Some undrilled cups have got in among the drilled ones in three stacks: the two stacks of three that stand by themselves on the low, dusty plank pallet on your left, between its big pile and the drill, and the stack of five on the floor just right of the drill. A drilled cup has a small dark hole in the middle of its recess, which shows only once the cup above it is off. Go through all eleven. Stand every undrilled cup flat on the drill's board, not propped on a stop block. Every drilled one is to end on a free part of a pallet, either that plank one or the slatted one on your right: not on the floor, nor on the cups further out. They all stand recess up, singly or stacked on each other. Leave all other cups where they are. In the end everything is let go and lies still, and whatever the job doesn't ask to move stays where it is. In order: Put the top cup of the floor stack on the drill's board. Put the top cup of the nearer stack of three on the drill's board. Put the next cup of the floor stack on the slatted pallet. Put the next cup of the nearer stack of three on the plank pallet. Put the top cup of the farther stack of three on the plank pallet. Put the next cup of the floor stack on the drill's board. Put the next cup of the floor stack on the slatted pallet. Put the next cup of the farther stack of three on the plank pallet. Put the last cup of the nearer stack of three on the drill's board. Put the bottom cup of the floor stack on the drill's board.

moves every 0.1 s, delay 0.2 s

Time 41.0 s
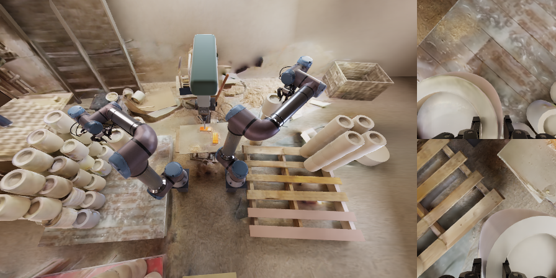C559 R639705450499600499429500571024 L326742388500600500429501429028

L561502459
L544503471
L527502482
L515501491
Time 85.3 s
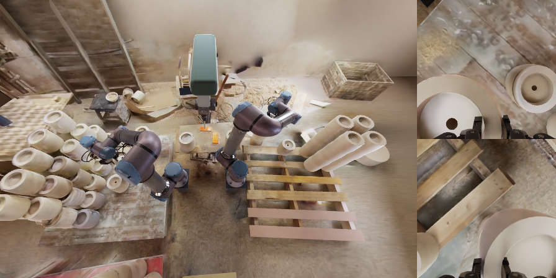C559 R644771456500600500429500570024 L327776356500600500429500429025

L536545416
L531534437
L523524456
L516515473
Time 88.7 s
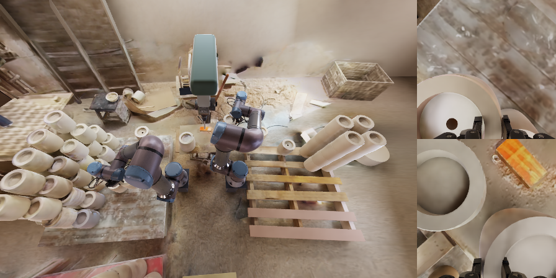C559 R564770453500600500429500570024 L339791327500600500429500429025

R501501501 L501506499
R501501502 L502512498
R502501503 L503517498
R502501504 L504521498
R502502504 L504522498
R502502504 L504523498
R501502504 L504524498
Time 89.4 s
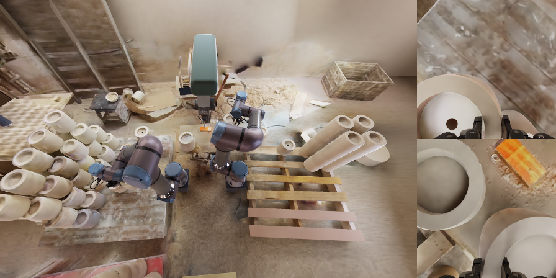C559 R564770454500600500429500570024 L339795327500600500429500429025

R501502504 L504524498
R501502505 L503524498
R501502505 L503524498
R501502505 L503524498
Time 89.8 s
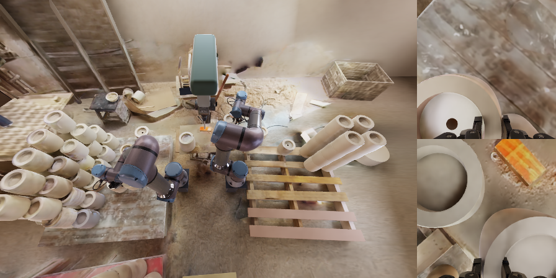C559 R564770455500600500429500570024 L340801326500600500429500429025

R501502505 L503524498
R501502504 L502524498
R501503504 L502524499
R501504503 L502525499
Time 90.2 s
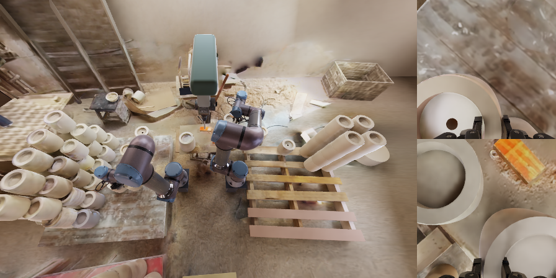C559 R564770456500600500429500570024 L341806326500600500429500429025

R500504502 L502525499
R500506501 L502525499
R500509501 L501524499
R500509500 L501524499
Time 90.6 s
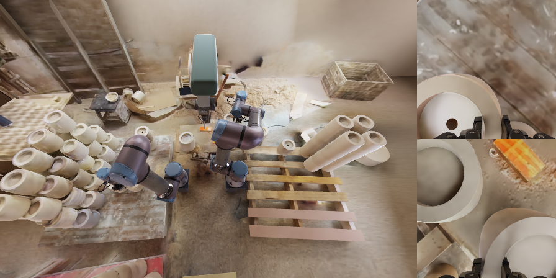C559 R565771457500600500429500570024 L341812326500600500429500429025

R500509499 L501524499
R500507499499500500519 L501522500
R500505499499500500519 L501519500
R500503499499500500528 L501515500
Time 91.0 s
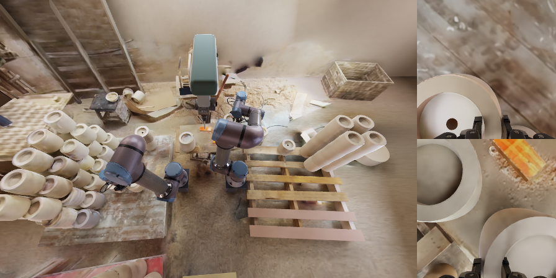C559 R565773457500600500429500570024 L341817326500600500429500429025

R500502499499500500528 L501511500
R500497499499500500530 L501507500500500499520
R500493499500500500518 L501505500500500499520
R500490500500500500510 L501503500500500499520
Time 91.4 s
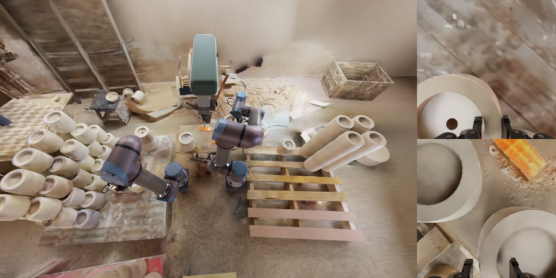C559 R565773457500600500429500570051 L341821326500600500429500429025

R500487500500500500509 L501502500500500500529
R500486500 L501502499500500500528
R500486500 L501501500500500500513
R500487500 L501501500500500500509
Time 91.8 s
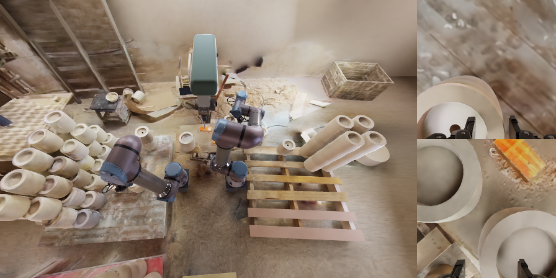C559 R565771457500600500429500570061 L341821326500600500429500429045

R500484500 L501494500500500500513
R500481500 L501488500500500500508
R500484500 L500488500500500500509
R500482500 L500483500500500500508
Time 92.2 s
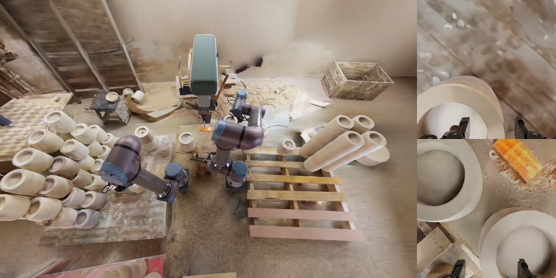C559 R565768457500600500429500570061 L341821326500600500429500429053

R500480500 L499481500500500500505
R500484500 L498483500
R500488500 L498487500
R500492500 L498492500
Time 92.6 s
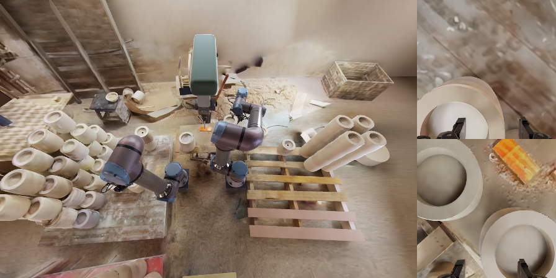C559 R565764457500600500429500570061 L341817326500600500429500429062

R500495500 L499495500
R500497500 L499497500
L499498500
hold
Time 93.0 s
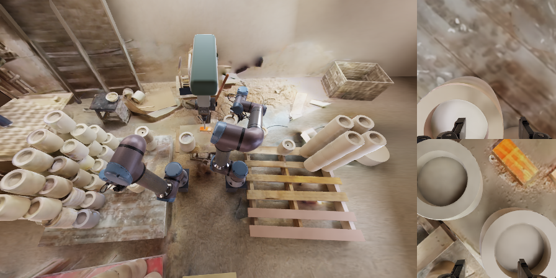C559 R565762457500600500429500570061 L341816326500600500429500429062

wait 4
L496498507
L484492528
L469482560
L457469600
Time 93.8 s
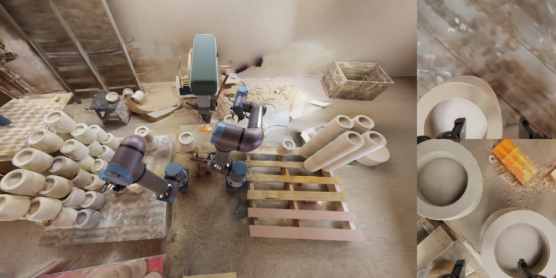C559 R565762457500600500429500570061 L340815326500600500429500429062

L463472589
L463461620
L476469593
L480457626
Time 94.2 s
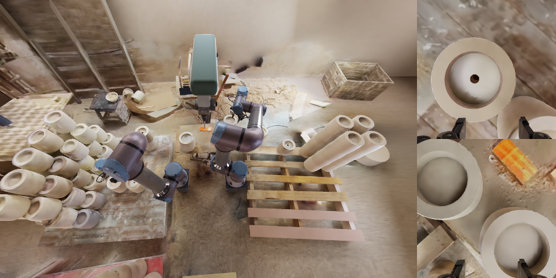C559 R565762457500600500429500570061 L331809346500600500429500429062

L488466599
L497453631
L501463602
L514451629
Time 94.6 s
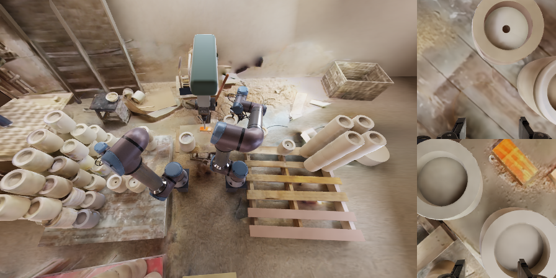C559 R565762457500600500429500570061 L326800373500600500429500429062

L514462599
L528452619
L525463590
L536456601
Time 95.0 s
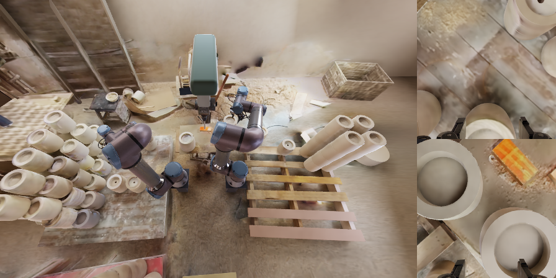C559 R565762457500600500429500570061 L329790400500600500429500429062

L541456597
L539461583
L530471560
L520482537
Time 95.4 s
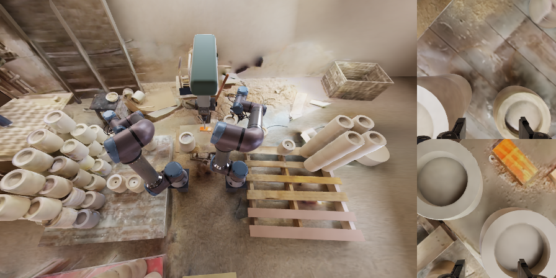C559 R565762457500600500429500570061 L337780424500600500429500429062

L511490520
L506495510
L503498505
L502499502
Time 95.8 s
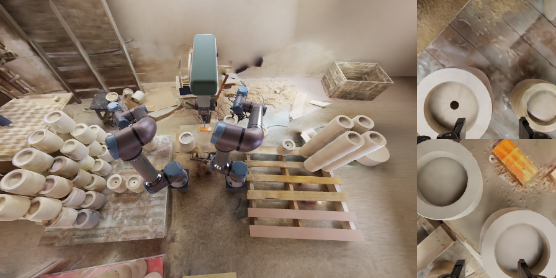C559 R565762457500600500429500570061 L342775432500600500429500429062

hold
hold
L499501498
L499501498
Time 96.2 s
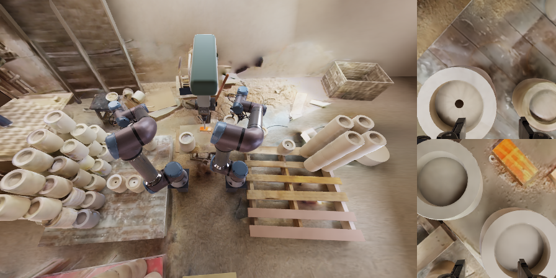C559 R565762457500600500429500570061 L342775433500600500429500429062

L499501498
L499501498
hold
hold
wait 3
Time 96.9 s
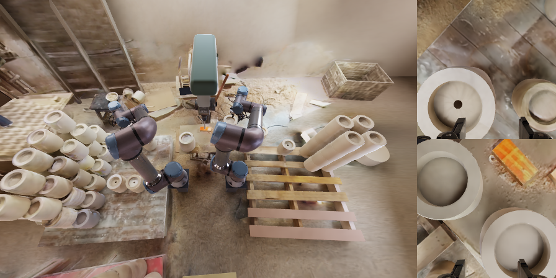C559 R565762457500600500429500570061 L342775433500600500429500429062

R511504505
R541517517
R586537530
R637562537
R621555530
R593543520
R617556511
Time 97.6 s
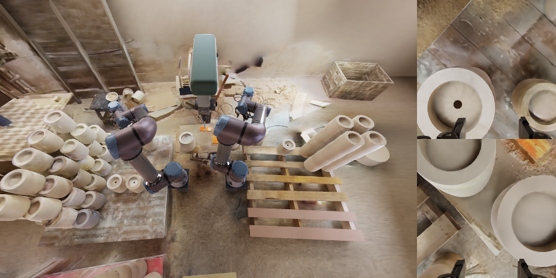C559 R586771464500600500429500570061 L342775433500600500429500429062

R646574499
R628565496
R598551493
R606558482
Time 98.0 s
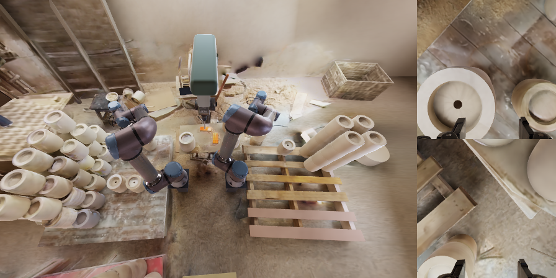C559 R615785466500600500429500570061 L342775433500600500429500429062

R609563473
R588551476
R571543477
R541525485
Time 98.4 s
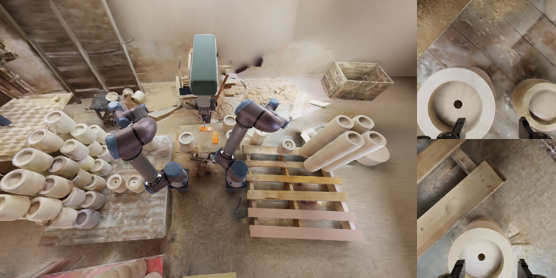C559 R642800461500600500429500570061 L342775433500600500429500429062

R520513492
R506504498
R497498501
R493496503
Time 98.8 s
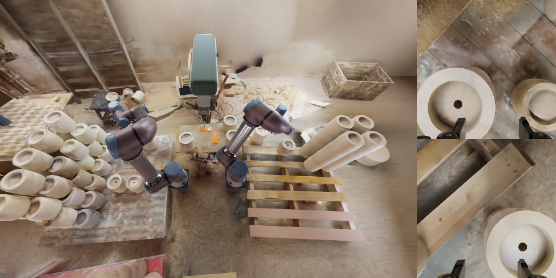C559 R654807457500600500429500570061 L342775433500600500429500429062

R491494504
R491494504
R491494504
R494495502
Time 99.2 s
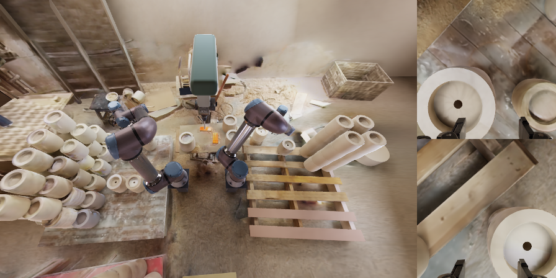C559 R654807457500600500429500570061 L342775433500600500429500429062

R496498501
hold
hold
R502501499
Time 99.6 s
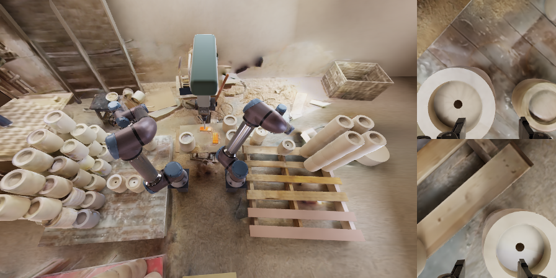C559 R651806458500600500429500570061 L342775433500600500429500429062

R503501499
R503501499
R502501499
R502501500
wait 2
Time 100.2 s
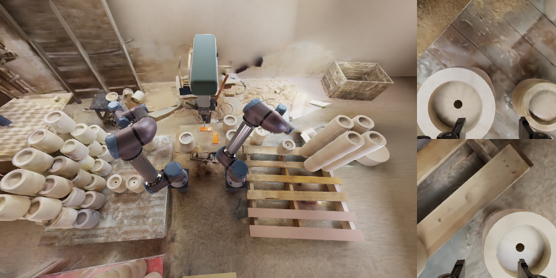C559 R652806457500600500429500570061 L342775433500600500429500429062

hold
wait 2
R498504499500500500484 L502504499500500500484
R497509498500500500484 L503509498500500500484
R497513497500500500484 L504513497500500500484
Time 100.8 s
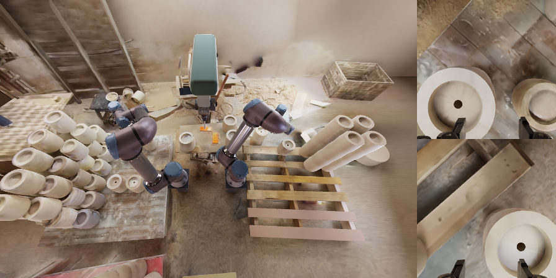C559 R652806458500600500429500570061 L342775433500600500429500429062

R496517496 L505517497
R496519496 L505519497500500500491
R496520496 L505520497
R497520497 L504521498
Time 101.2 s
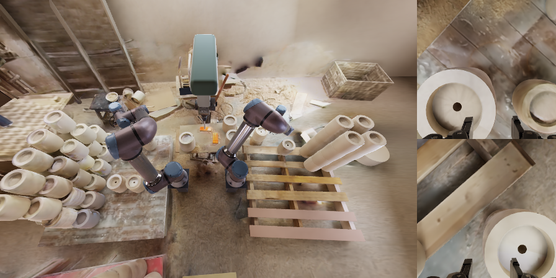C559 R652810457500600500429500570045 L343778432500600500429500429046

R498520498 L503521499
R499520498 L502522499
R499520499 L501522500
R499518499 L501520500
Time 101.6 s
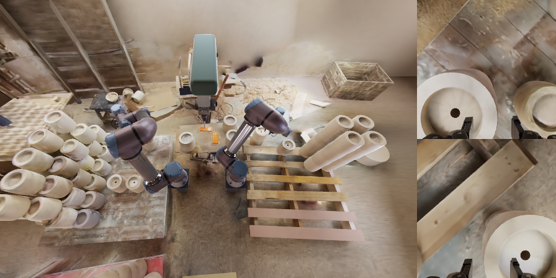C559 R651814457500600500429500570045 L344782432500600500429500429046

R499517499 L501518500
R499514499 L501516500
R499513499 L501514500
R499511499 L501512499
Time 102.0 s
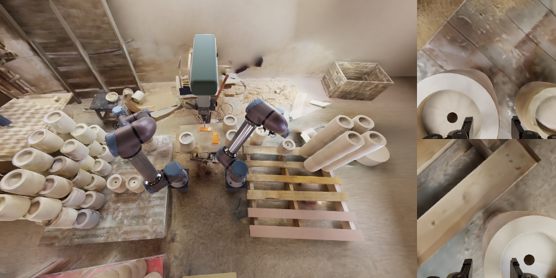C559 R651818457500600500429500570045 L344787432500600500429500429046

R499509499 L501510499
R499507499500500500460 L501508499500499500460
R499505499500500500460 L500506500500499500460
R499503499500500500460 L500504500500499500460
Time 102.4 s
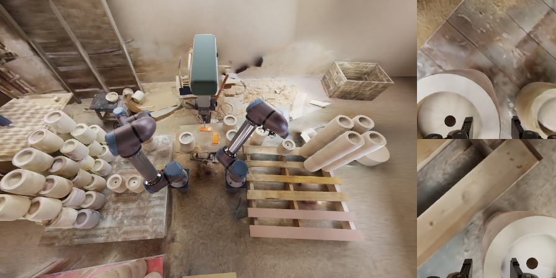C559 R651821457500600500429500570045 L344789432500600500429500429046

R499502499 L500503500
R499500499500500501469 L500501500499500500463
R499500499500500501475 L501501499499500500476
R499496499500500501476 L501498499499500500476
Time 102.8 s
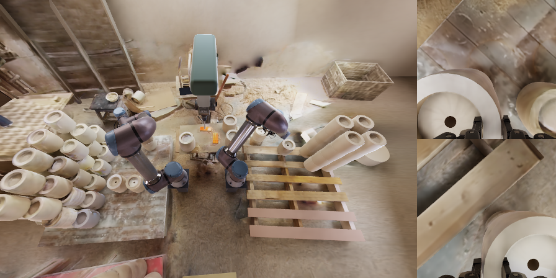C559 R651821457500600500429500570024 L344790432500600501430500429025

R499493499500500501475 L501495499499500499476
R499487499 L500489499
R500482500 L500483499
R501476501 L499477500
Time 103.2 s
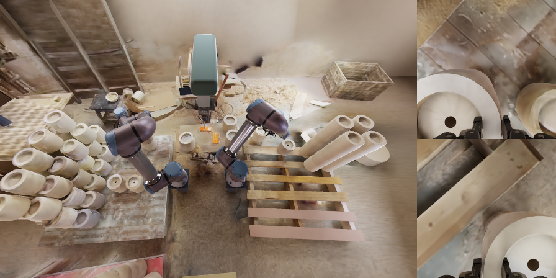C559 R651821456499600500429500570024 L344789432500600500430500429025

R501473502 L499473501
R501478502 L499479501
R501483502 L499484501
R501489502 L499490501
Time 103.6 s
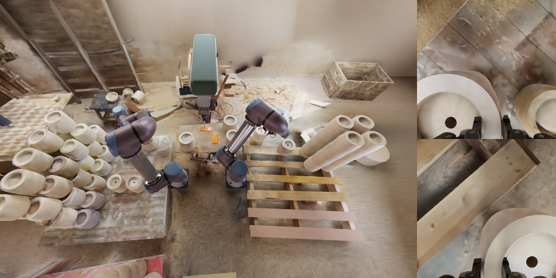C559 R650816456499600499429500570024 L344785431501600499430500429025

R501493502 L499493501
R501494502 L499495501
R501495502 L499496501
R501496501 L499497501
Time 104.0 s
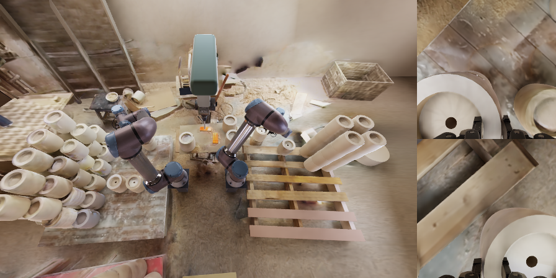C559 R651815456499600500429500570024 L344783431501600499430500429025

R501497501 L500498501
hold
hold
hold
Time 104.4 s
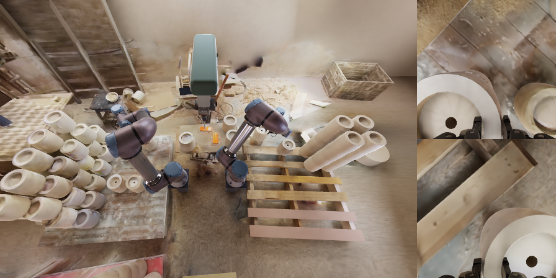C559 R651813456499600500429499570024 L344782432500600500430500429025

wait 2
L496500494
L487497478
L473492451
L459487418
L450482384
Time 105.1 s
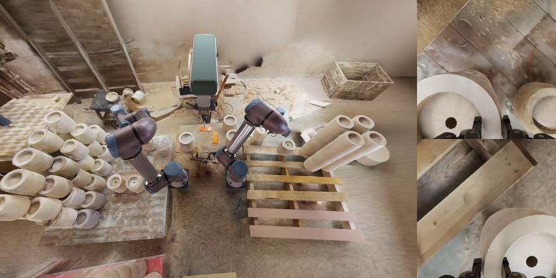C559 R651813456499600500429499570024 L342782429500600500430500429025

L459485400
L460483377
L466481356
L475484380
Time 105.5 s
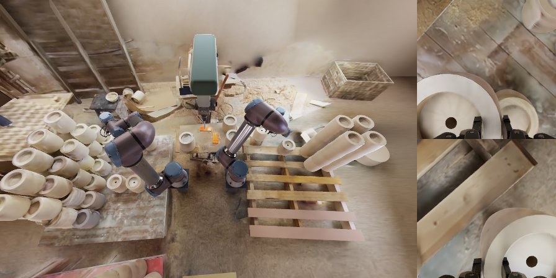C559 R651813456499600500429499570024 L331778405500600500430500429025

L483482357
L491487394
L500485371
L513483354
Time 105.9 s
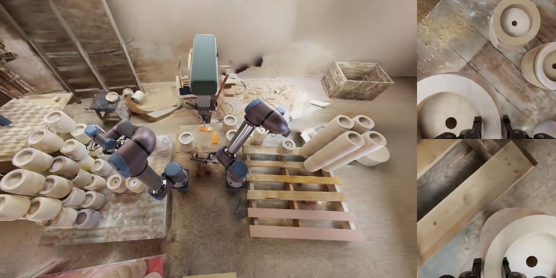C559 R651813456499600500429499570024 L324773374500600500430500429025

L514487379
L527486367
L538486367
L534489395
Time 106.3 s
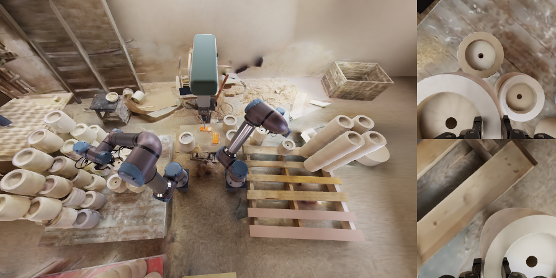C559 R651813456499600500429499570024 L325770343500600500430500429025

L542489396
L546491406
L546492415
L540494433
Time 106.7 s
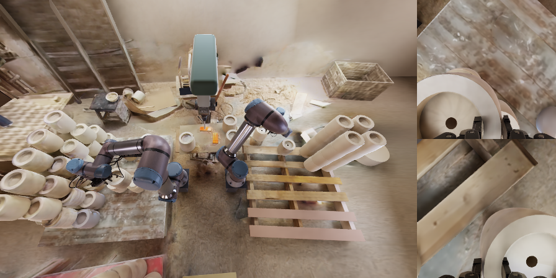C559 R651814456499600500429499570024 L333767316500600500430500429025

L528496455
L518498474
L510500486
L506501493
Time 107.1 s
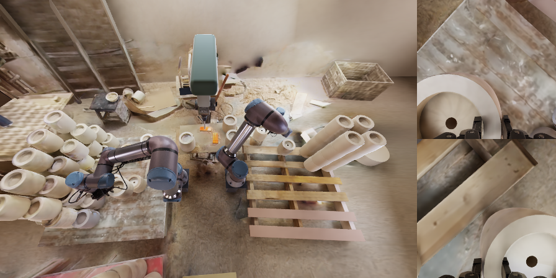C559 R651814456499600500429499570024 L342765301500600500430500429025

L503501496
L502501498
L502501499
hold
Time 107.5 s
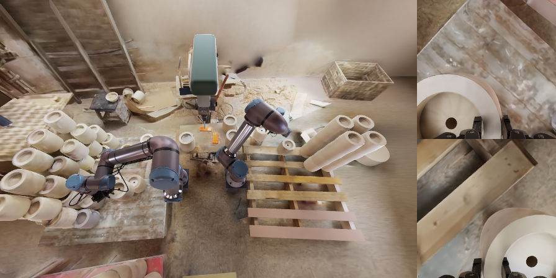C559 R651814456499600500429499570024 L343765300500600500430500429025

hold
hold
hold
L494504499
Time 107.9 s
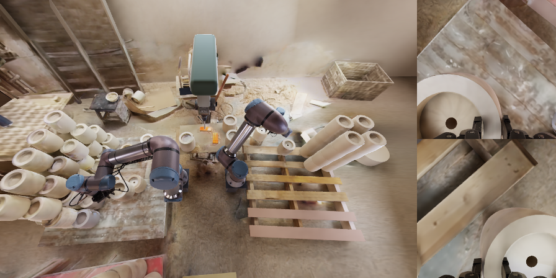C559 R651814456499600500429499570024 L343765299501600500430500429025

L480515495
L460534489
L440556481
L425580473
L418602467
L436585473
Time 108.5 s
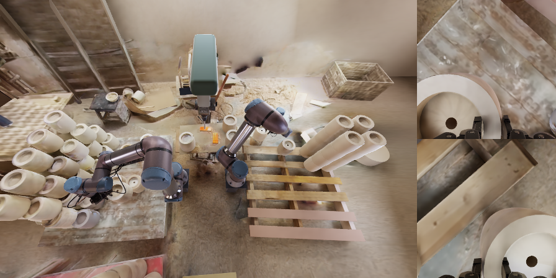C559 R651814456499600500429499570024 L333774297501600500430500429025

L441595472
L450598472
L456598473
L467583478
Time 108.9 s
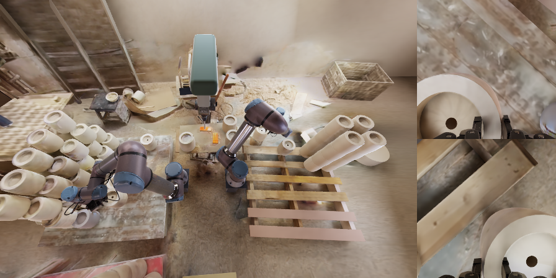C559 R651814456499600500429499570024 L317796290501600500430500429025

L478559484
L487536491
L493520495
L496510497
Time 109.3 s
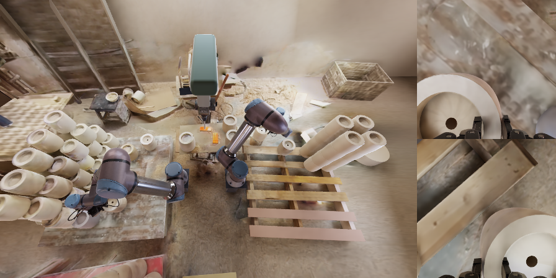C559 R651814456499600500429499570024 L310815285501600500430500429025

L498505499
L498502499
hold
hold
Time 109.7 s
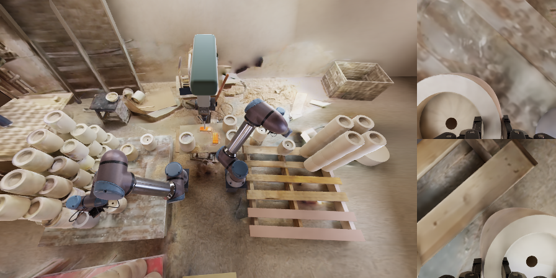C559 R651814456499600500429499570024 L309817284501600500430500429025

hold
R502500493
R505501474
R507503445
R507504413
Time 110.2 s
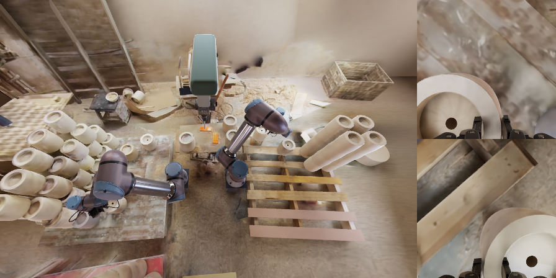C559 R651814454499600500429499570024 L309817284500600500430500429025

R502507384
R491508363
R489507389
R476508385
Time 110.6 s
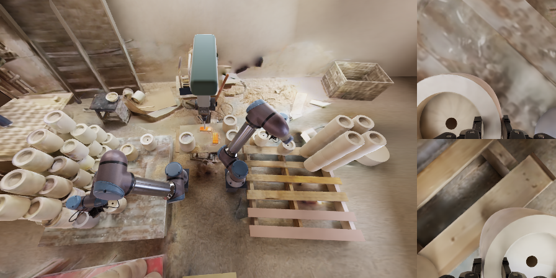C559 R652815429499600500429499570024 L309817284501600500430500429025

R464508386
R452509385
R444510393
R444509410
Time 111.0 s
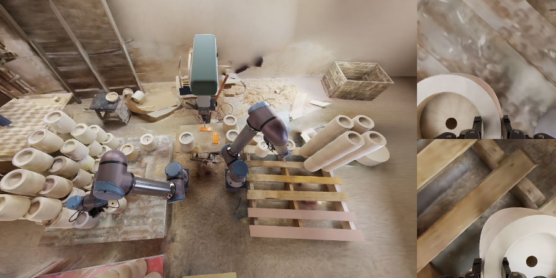C559 R646817405499600500429499570024 L309817284500600500430500429025

R453507435
R467505459
R480503477
R489502488
